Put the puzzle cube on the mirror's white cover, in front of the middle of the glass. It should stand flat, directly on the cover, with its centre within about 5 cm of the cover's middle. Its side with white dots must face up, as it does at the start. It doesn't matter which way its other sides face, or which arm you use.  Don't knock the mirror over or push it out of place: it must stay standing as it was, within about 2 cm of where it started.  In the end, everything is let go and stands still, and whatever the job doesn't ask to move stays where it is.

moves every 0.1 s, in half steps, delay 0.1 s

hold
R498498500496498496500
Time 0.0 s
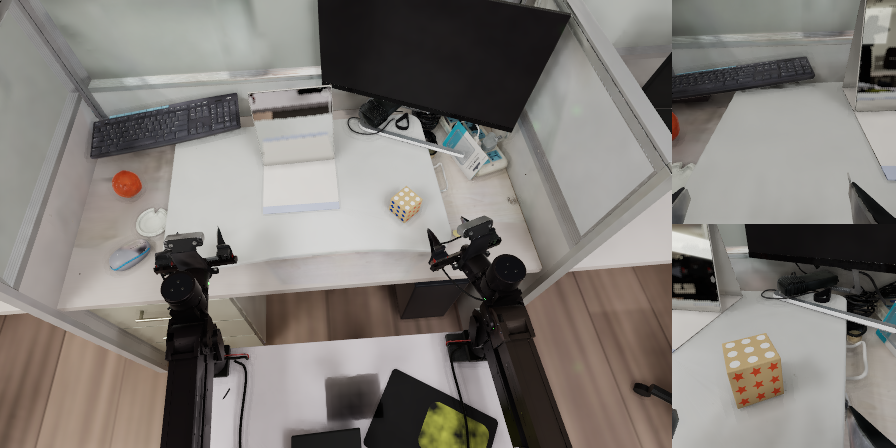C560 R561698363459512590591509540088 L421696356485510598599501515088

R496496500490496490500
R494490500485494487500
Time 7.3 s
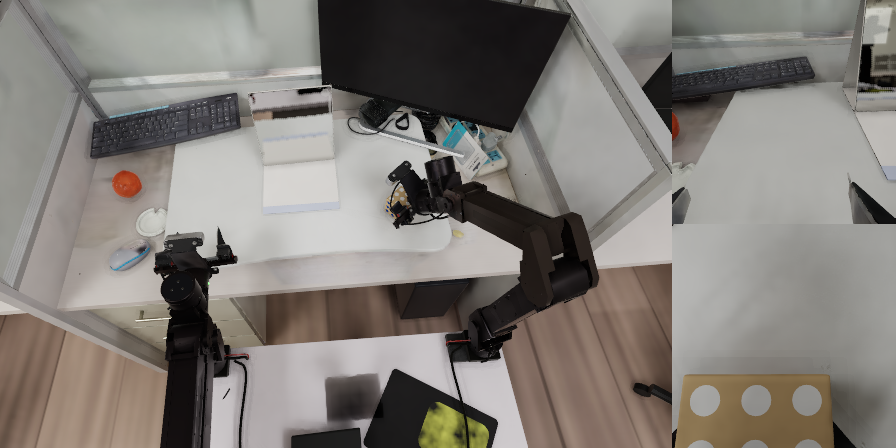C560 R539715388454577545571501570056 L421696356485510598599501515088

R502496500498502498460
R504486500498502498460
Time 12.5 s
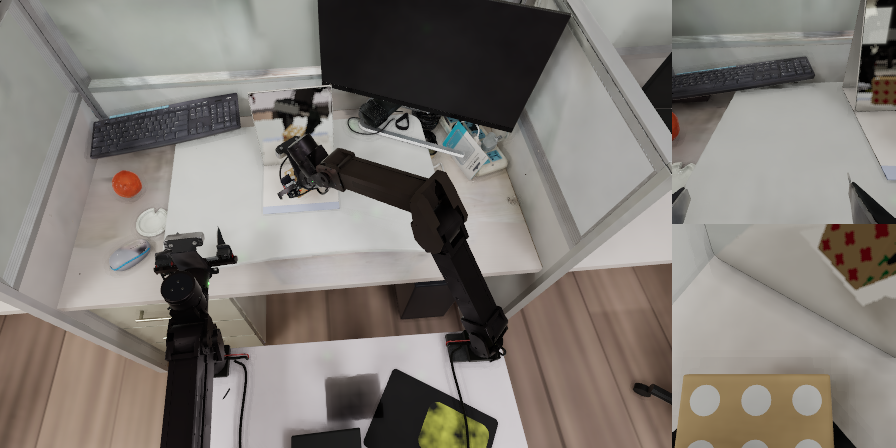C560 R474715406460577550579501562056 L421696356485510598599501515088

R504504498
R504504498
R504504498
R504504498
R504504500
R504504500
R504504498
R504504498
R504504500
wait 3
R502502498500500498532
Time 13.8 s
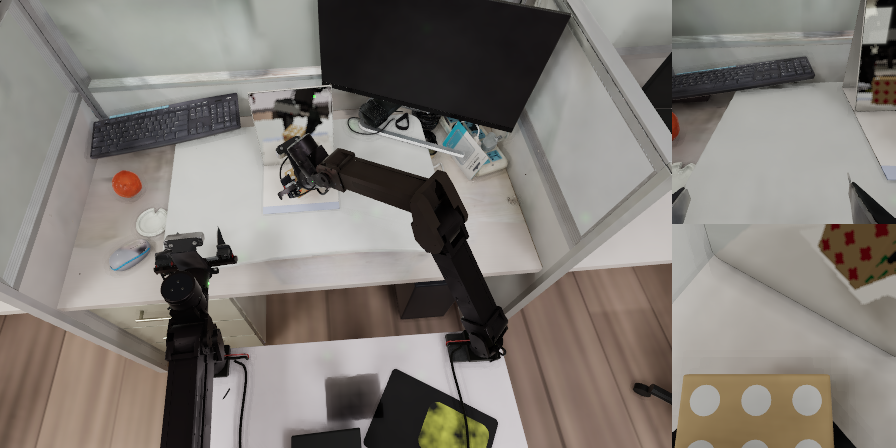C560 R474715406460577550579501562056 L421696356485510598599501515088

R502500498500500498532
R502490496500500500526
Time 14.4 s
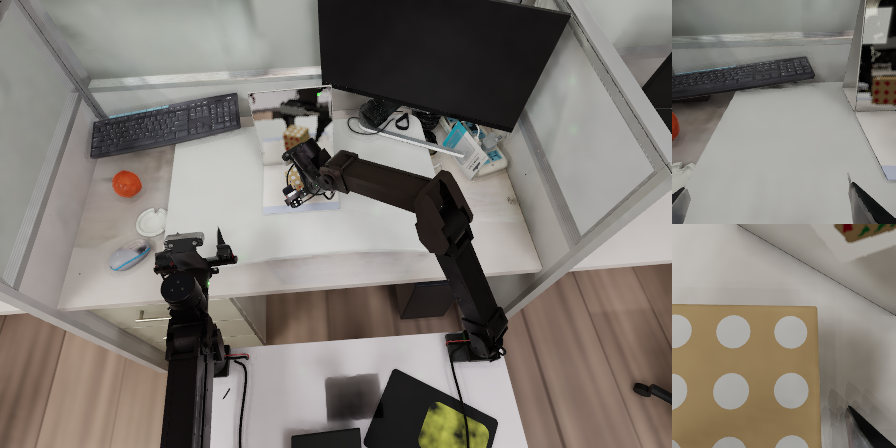C560 R481713400466582546579498561087 L421696356485510598599501515088

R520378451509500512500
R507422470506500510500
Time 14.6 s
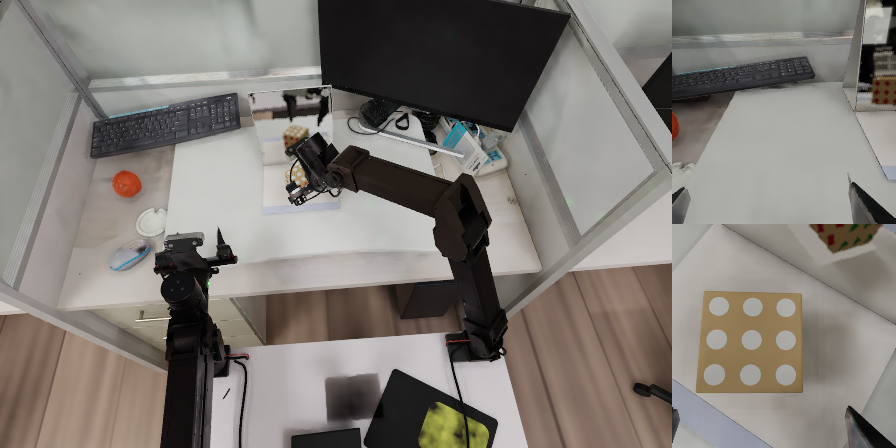C560 R485702395465581548579498562087 L421696356485510598599501515088

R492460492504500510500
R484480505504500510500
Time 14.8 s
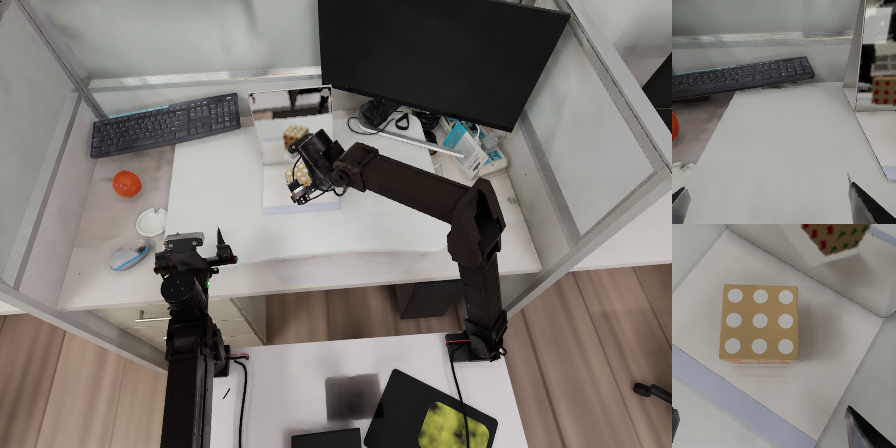C560 R486699393466581548579497562087 L421696356485510598599501515088

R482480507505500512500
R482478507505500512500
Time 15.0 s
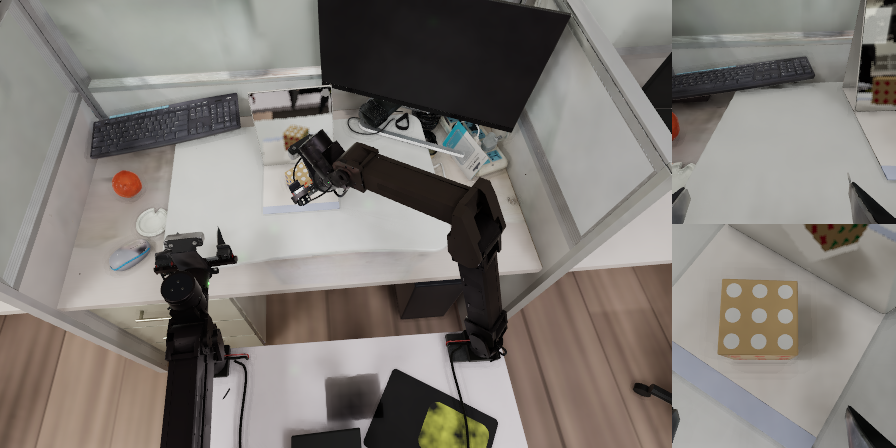C560 R486700393466581547579497561087 L421696356485510598599501515088

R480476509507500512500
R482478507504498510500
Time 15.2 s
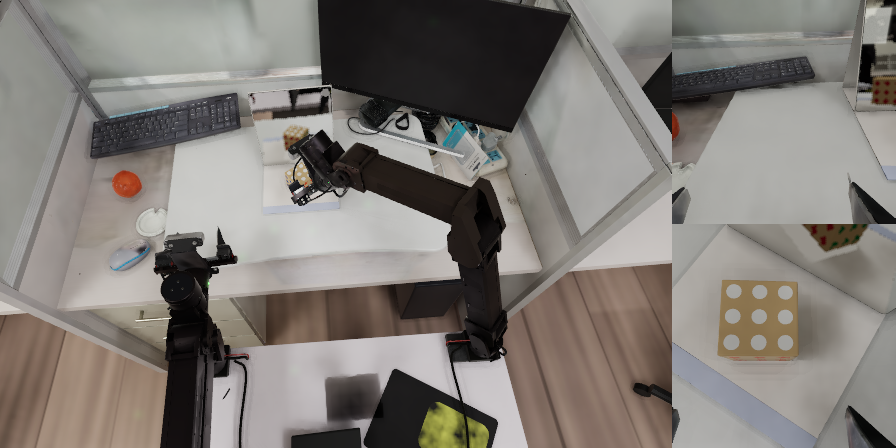C560 R485699394465580548579498561087 L421696356485510598599501515088

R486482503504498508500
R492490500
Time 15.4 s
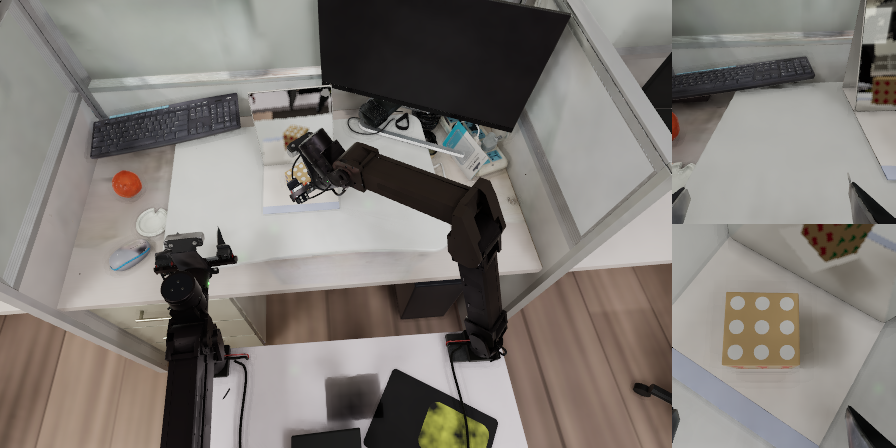C560 R484698394463579549579499561087 L421696356485510598599501515088

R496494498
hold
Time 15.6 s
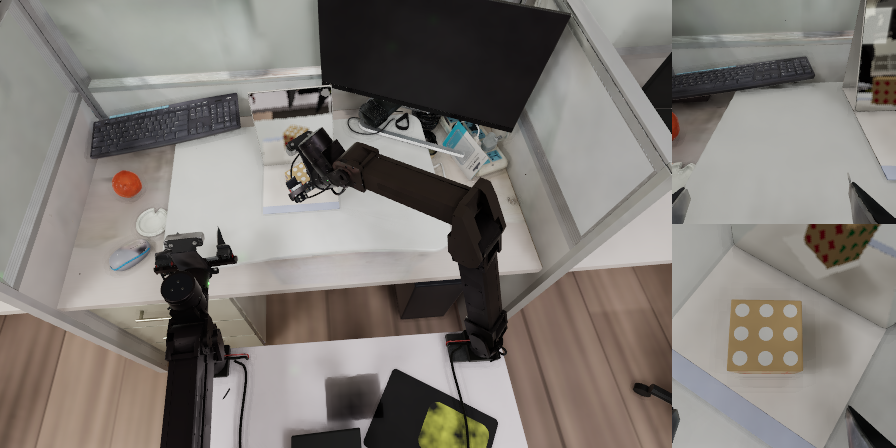C560 R484697394462578550579499561087 L421696356485510598599501515088

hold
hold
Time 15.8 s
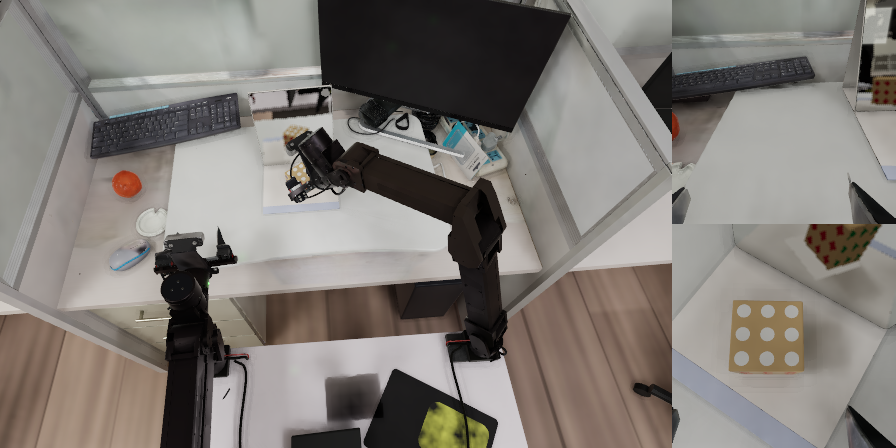C560 R483697394462578550579499562087 L421696356485510598599501515088

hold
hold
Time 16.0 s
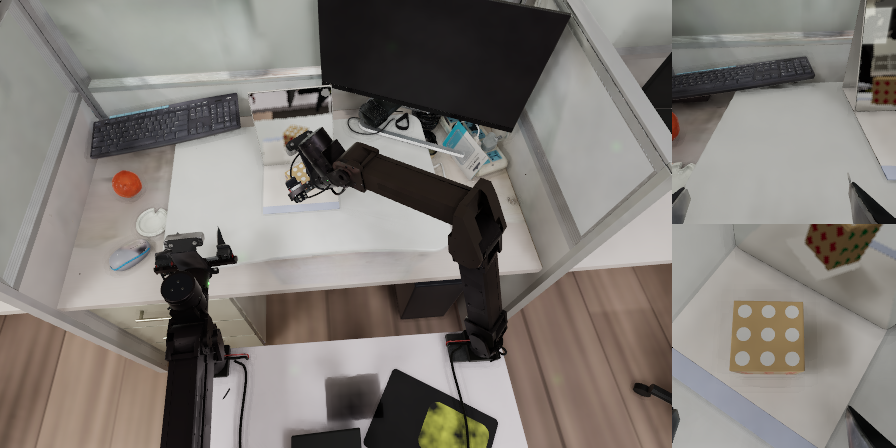C560 R483697394462578550579499562087 L421696356485510598599501515088

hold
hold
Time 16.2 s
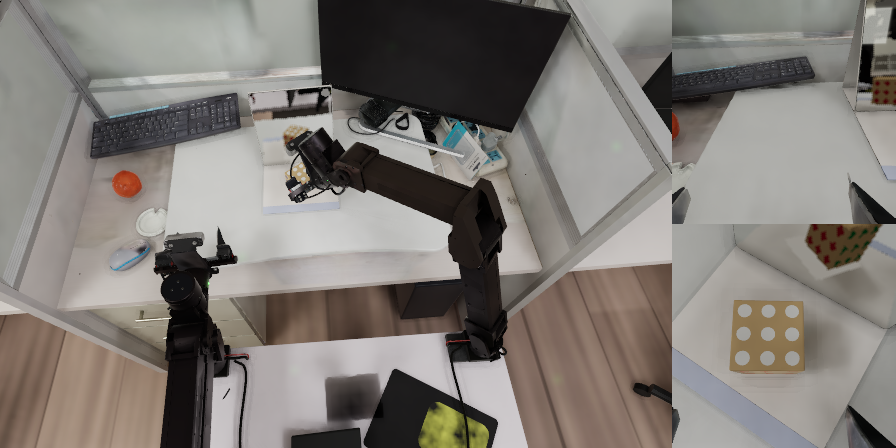C560 R483697394462578550579499562087 L421696356485510598599501515088

hold
hold
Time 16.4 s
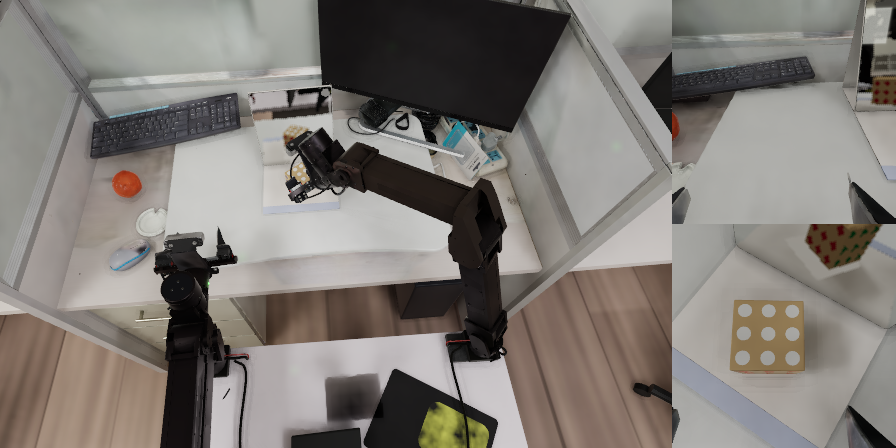C560 R483697394462578549579499562087 L421696356485510598599501515088

hold
hold
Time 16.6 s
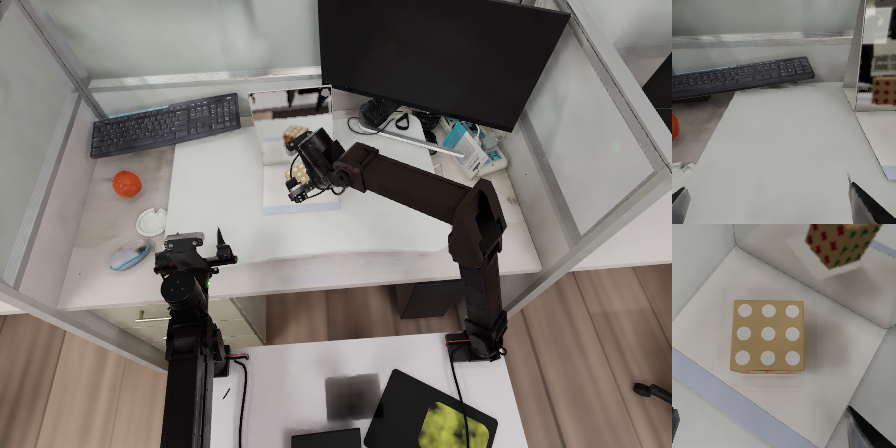C560 R483697394462578550579499562087 L421696356485510598599501515088

hold
hold
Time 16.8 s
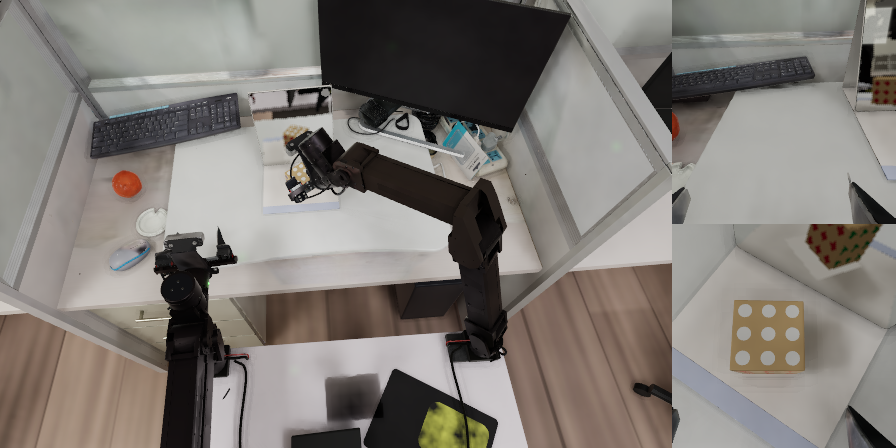C560 R483697394462578550579499562087 L421696356485510598599501515088

done
